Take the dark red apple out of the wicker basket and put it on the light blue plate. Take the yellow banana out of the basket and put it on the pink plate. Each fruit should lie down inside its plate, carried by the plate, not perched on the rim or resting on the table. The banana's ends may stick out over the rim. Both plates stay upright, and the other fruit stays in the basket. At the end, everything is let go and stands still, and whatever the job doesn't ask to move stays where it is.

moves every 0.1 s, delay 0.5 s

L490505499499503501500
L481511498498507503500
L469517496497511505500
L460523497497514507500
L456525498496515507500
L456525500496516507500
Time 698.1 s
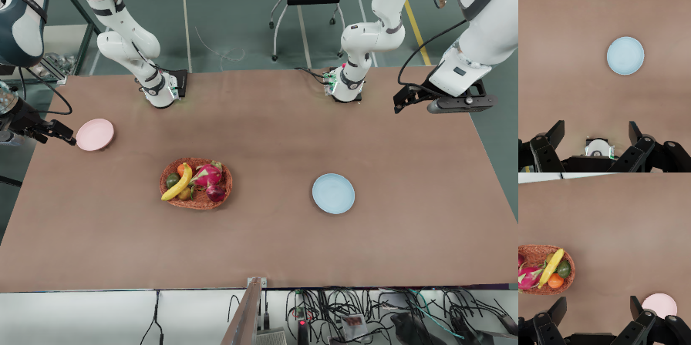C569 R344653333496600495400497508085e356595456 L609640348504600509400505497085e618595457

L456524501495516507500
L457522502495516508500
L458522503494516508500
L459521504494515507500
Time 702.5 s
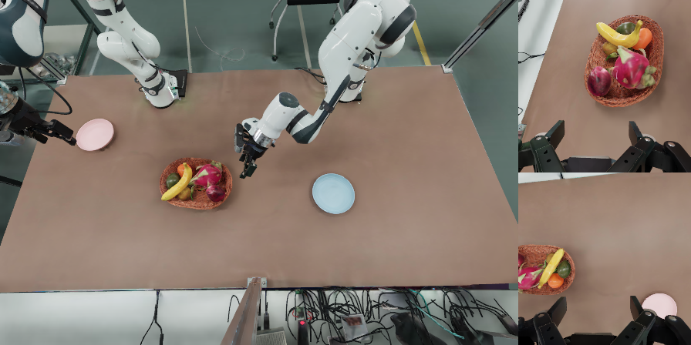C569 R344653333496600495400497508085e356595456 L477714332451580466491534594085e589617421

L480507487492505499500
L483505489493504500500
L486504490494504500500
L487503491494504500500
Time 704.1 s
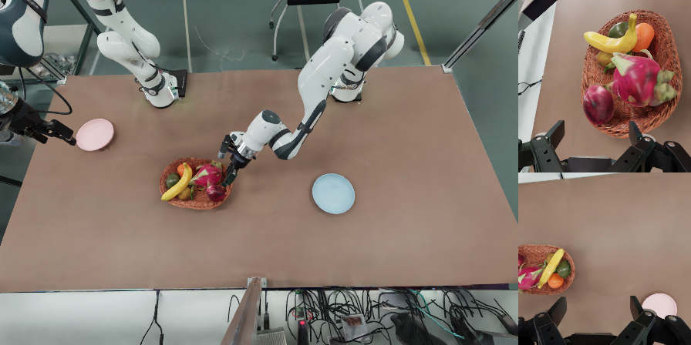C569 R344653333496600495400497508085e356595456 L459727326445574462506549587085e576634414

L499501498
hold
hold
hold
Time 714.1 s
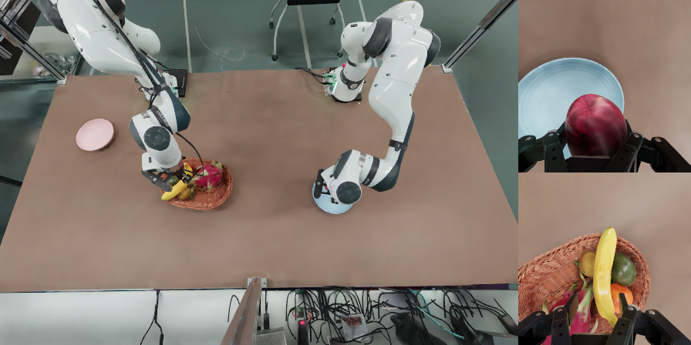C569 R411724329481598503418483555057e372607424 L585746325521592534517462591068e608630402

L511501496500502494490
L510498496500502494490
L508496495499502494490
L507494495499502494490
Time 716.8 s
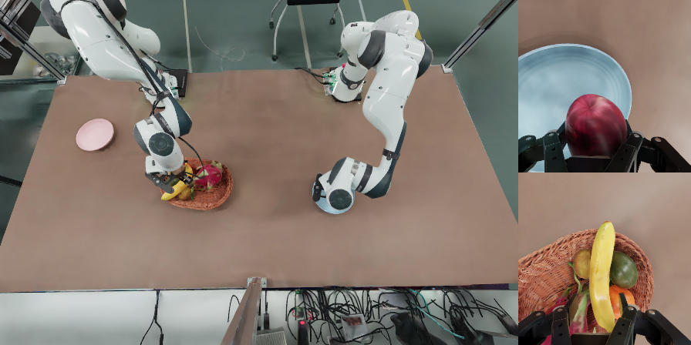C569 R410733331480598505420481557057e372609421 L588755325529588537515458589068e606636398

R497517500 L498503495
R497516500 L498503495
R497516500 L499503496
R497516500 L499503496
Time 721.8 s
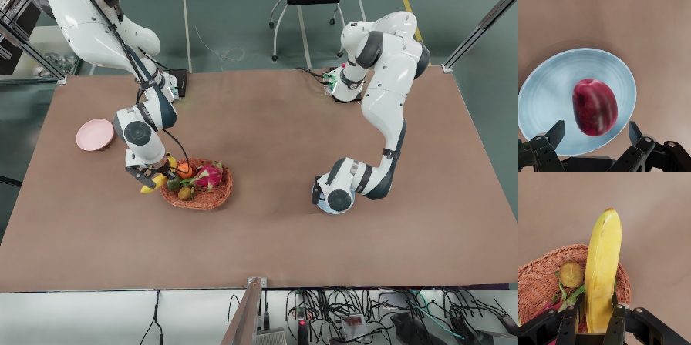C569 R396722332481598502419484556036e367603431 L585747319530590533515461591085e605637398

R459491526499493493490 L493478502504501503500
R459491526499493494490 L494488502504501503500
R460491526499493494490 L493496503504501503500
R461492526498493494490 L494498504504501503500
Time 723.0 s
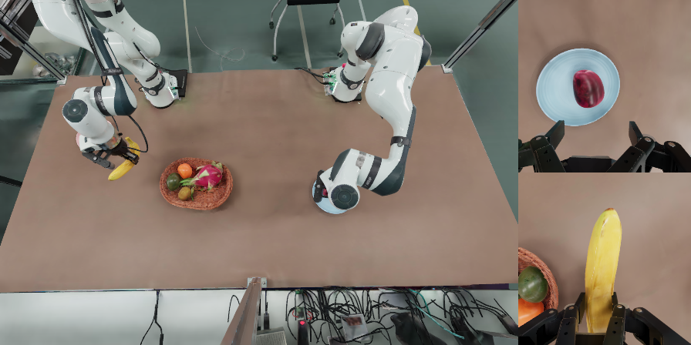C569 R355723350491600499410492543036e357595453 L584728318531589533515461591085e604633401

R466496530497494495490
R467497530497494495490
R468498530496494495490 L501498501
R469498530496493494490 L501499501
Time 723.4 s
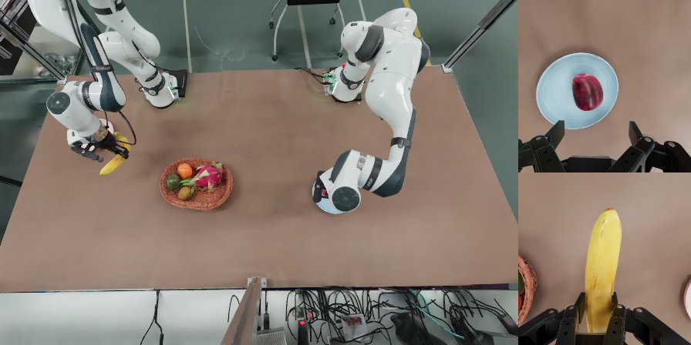C569 R342725358495600498407496538036e355594459 L582727317529589535516459590085e604634400

R470499531496494494490 L501499501
R470499531496494495490 L501499501
R471499531496494495490
R471499531495494495490
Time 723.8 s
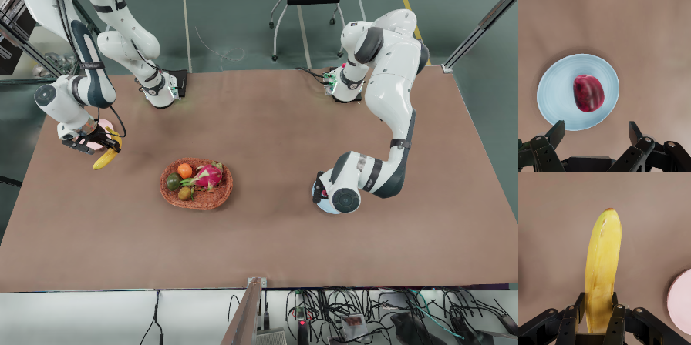C569 R330727366498600497406499533036e353594464 L582728317528589535515459590085e603635399

R471500532495494496490
R471500532495494496490
R471500532495494496490
R471500531495493496490
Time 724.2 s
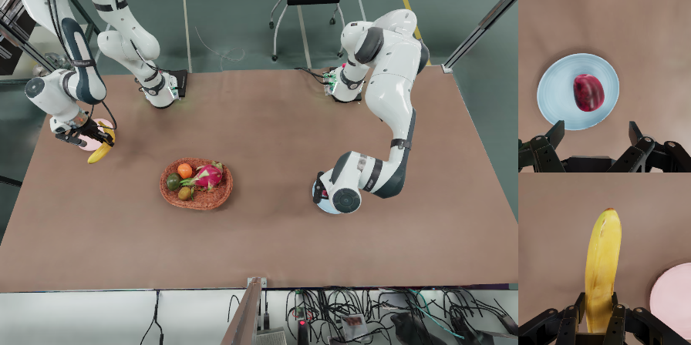C569 R319729375501600496404502529036e351594468 L582728317528589535515459590085e604635399

R470501530495493496490
R470503529495493497490
R471506528495494497490
R471511527496494497490
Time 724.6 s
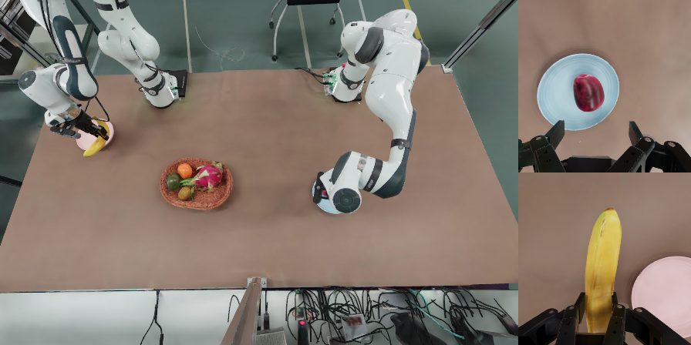C569 R308732385505600495403506525035e349595472 L582728317528589535515459590085e604635399

R472517526496494497490
R473521523497494497490
R479518516498495498490 L501500502
R483519510499495498490 L501500502
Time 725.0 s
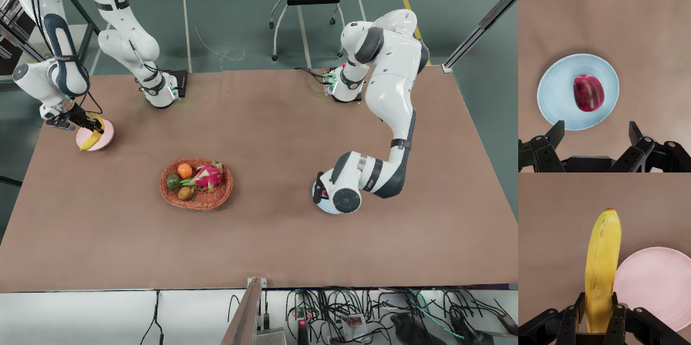C569 R300734394508599493403509521035e347595474 L582728317528589535515459590085e604635399

R485517505499495498490 L501501502
R485515502499495499490
R484513502499496499490
R486509500499497500490
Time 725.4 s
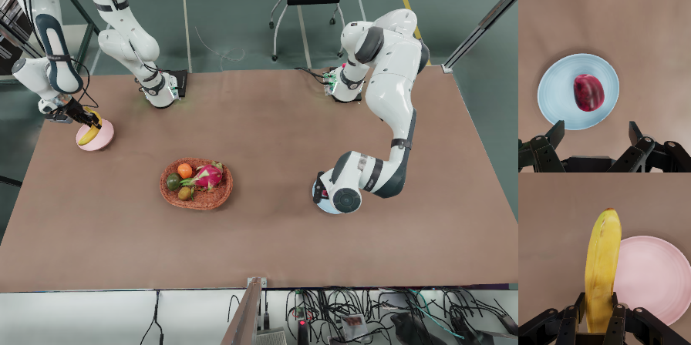C569 R290739404511599490402513516035e344595473 L582728317528589535515460590085e604635400

R488507499499497500490
R489506498499497500490
R491505497499497499490
R491506497499497499490
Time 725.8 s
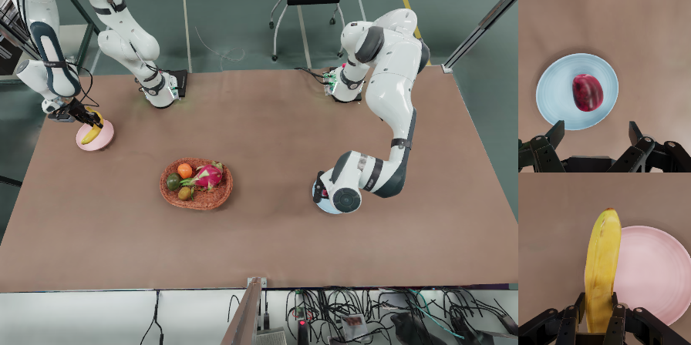C569 R287745408513598489402515513035e342595467 L582728318528589536515459590085e604635400

R490506498499497499490
R491505497499497499490
R492503497499497499490
R494501495
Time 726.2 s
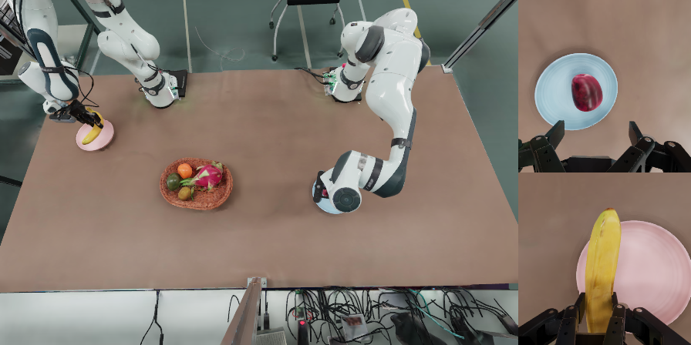C569 R285748409514598489402515512035e340596461 L583728318528589536515459590085e604635400

R495499493
R497497492498498499490
R497497492498498499490
R498497492497498499490
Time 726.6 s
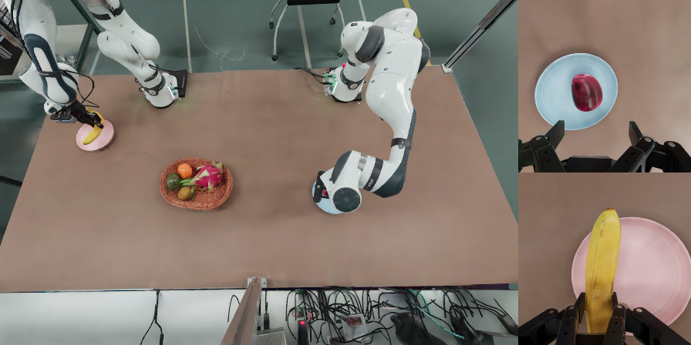C569 R284750411514598489402515511035e340596456 L583728318528589536515459590085e604635400

R498497494
R499498496
R500499499
hold
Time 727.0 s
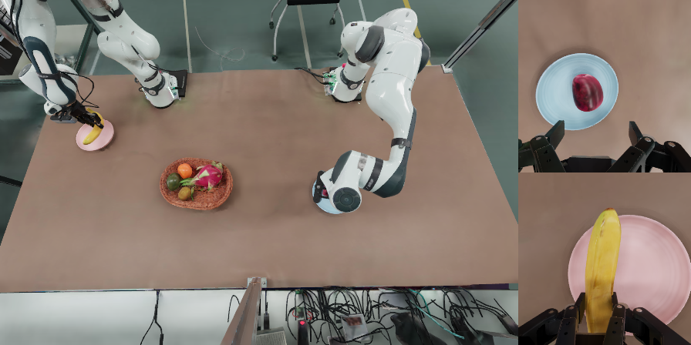C569 R283751411514599490402515511035e340597454 L582728318528589535516459590085e604635400

hold
hold
hold
hold
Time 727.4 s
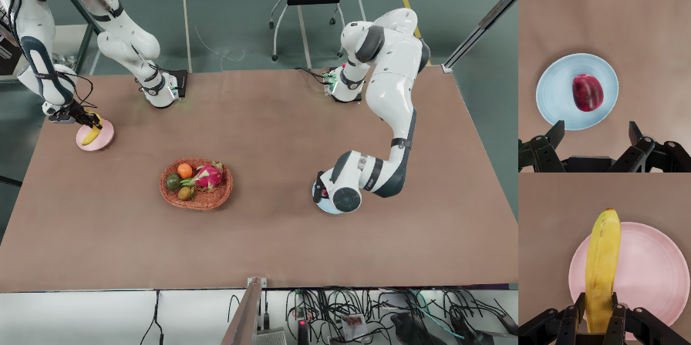C569 R282750409514598488402516509035e340597454 L582728318528589535516459590085e604635400

R499508501
R497515502
R497515503
R496519503503499501490
R496519501504499501490
R497516499503499501490
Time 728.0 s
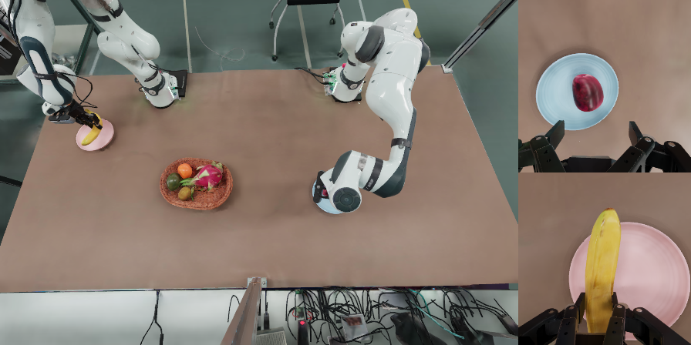C569 R282750409515598488402516509035e340597453 L582728318528589535516459590085e604635400

R497515501
R497513502
R497511502
R497511502
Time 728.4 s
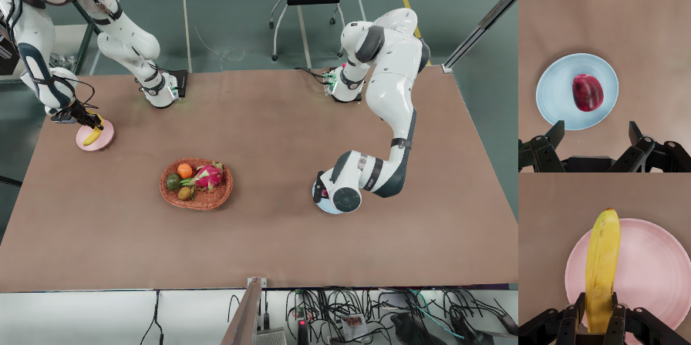C569 R282753410516598486402517509035e339598448 L582728318528589535515459590085e604635400

R497511502
R497510502
R497507502
R497504502
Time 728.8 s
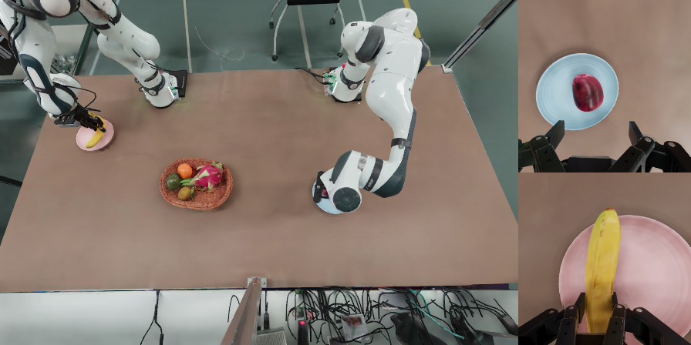C569 R282758409515598488402516508035e339601439 L582728318528589535515459590085e604635400

R498502501
hold
hold
hold
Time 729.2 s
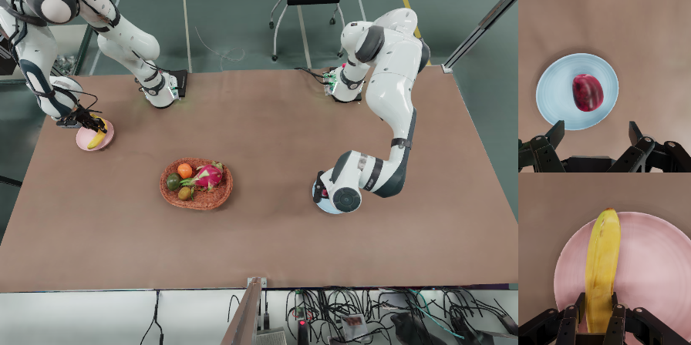C569 R282761409515598488402516508035e339602435 L582728318528589535515459590085e604635400

hold
hold
R499500501500501501532
R499500501500501501532
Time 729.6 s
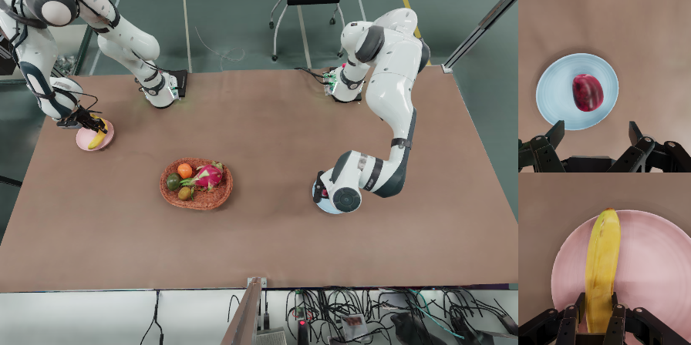C569 R282761409515598489402516508035e338603434 L582728318528589535515459590085e604635400

R499500501500500501532
R499500501500500501525
R500500501500500501512
hold
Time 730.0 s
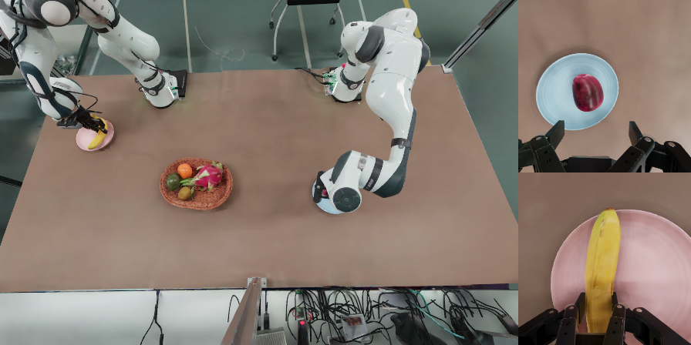C569 R282762409515598488402516508035e338603434 L582728318528589535515459590085e604635400

hold
hold
R502500501
R502500501
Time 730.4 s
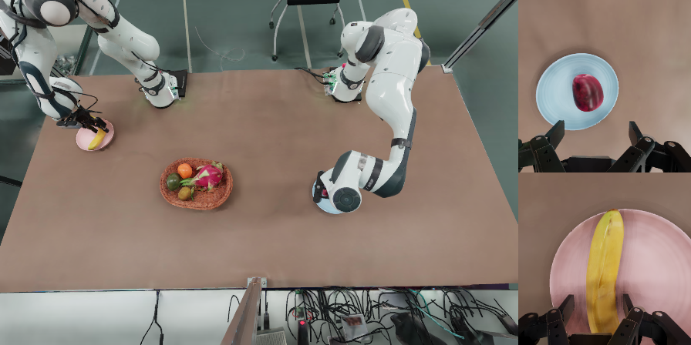C569 R281762410515598488402516509068e338603434 L582728318528589535515459590085e604635400

R502500501
hold
hold
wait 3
R499491499
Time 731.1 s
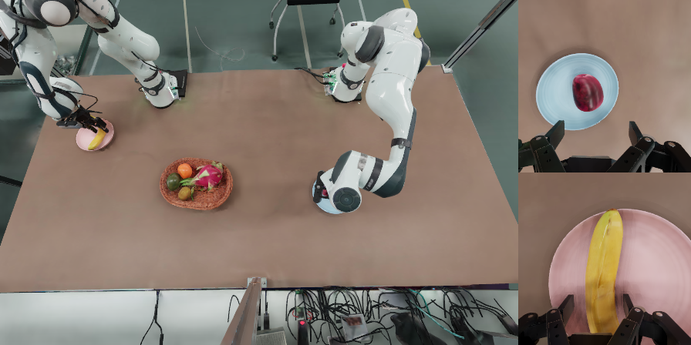C569 R281762410514598488402516509068e338603434 L582728318528589535515459590085e604635400

R498483500
R497471502
R497460502
R501452501498502498500
R505449498496502497500
R509448497495503496500
R509448497495503496500
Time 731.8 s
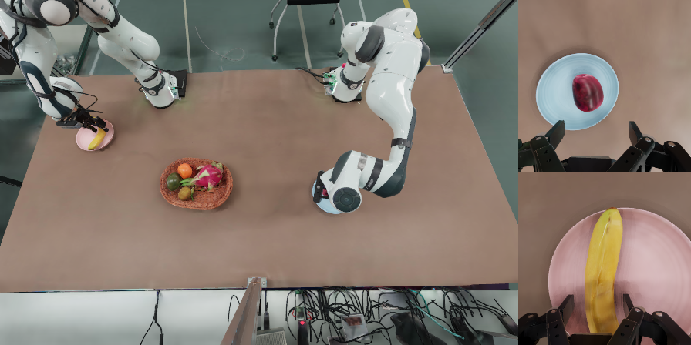C569 R281761410514598489401515508068e338603434 L582728318528589535515459590085e604635400

R508449500496503497500
R505450503497502498500
R504456504
R503462505
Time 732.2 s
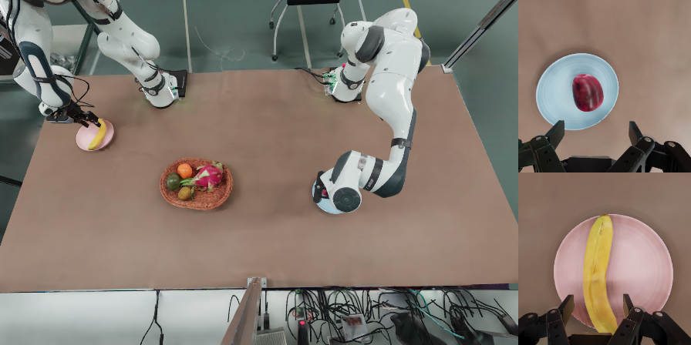C569 R277751412512599493401512507068e339598449 L582728318528589535515459590085e604635400

R502475506502502499500
R501485506503502499500
R499493507504502499500
R499496508505502499500
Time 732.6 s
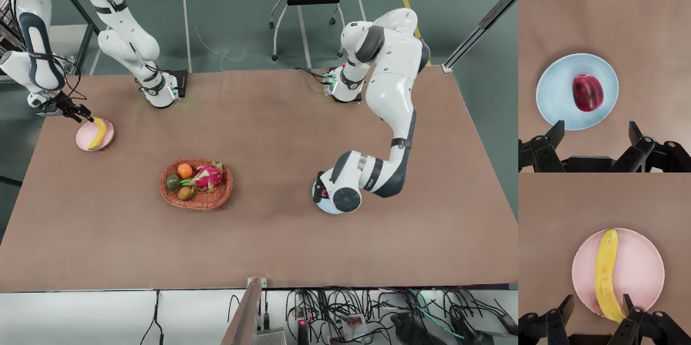C569 R278736411514598488401515507068e342596473 L582728318528589535515459590085e604635400

R498497509505502500500
R498497508505502500500
R497496507504502500500
R497496504
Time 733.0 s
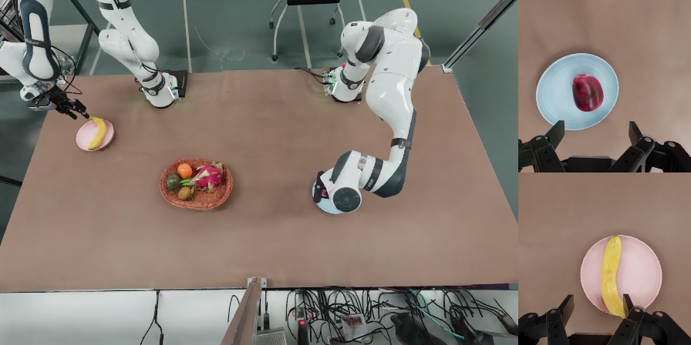C569 R279729410515598484401516506068e345596482 L582728318528589535515459590085e604635400

R498497502
R499498501
hold
hold
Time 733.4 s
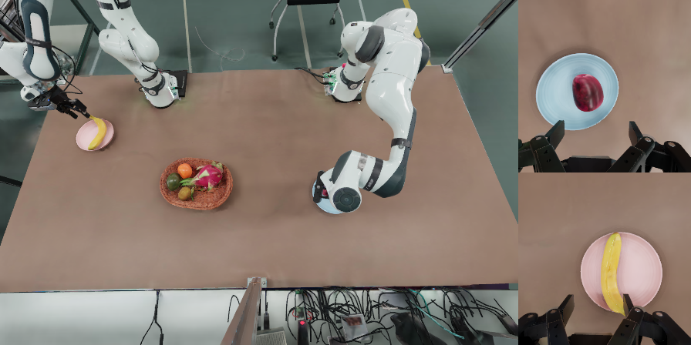C569 R279729411515598487402516508068e346596482 L582728318528589535515459590085e604635400

hold
hold
hold
hold
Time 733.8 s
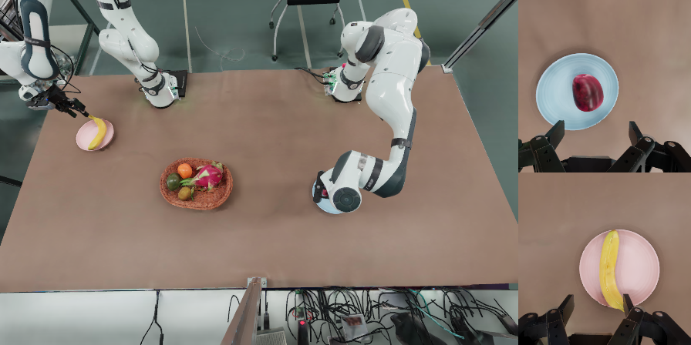C569 R278728412515598489402516509068e346596482 L582728318528589535515459590085e604635400

hold
hold
hold
hold
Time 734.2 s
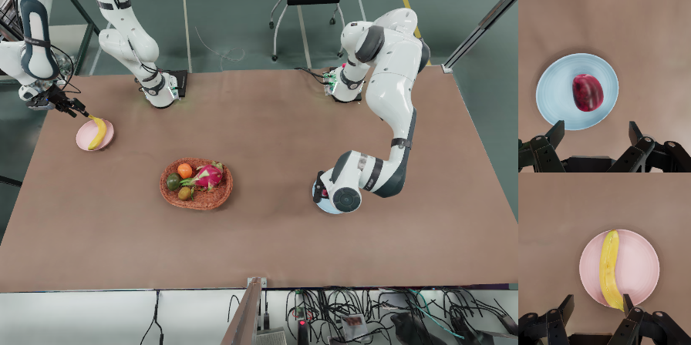C569 R278728412515598489402516509068e346596482 L582728318528589535515459590085e604635400

hold
hold
hold
hold
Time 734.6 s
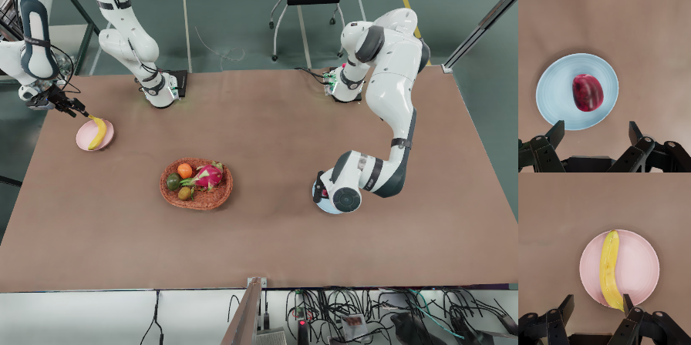C569 R278728412515598489402516509068e346596482 L582728318528589535515459590085e604635400

done
